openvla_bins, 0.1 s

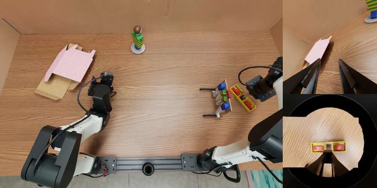R 530 -8 735, 26 20 94, 48 82 -31, 20. L -211 -72 746, -33 -72 61, 82 10 56, 46. Camera 784, 0 -35 -94

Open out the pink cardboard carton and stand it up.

128 128 128 128 128 128 20 118 134 127 126 125 136 126
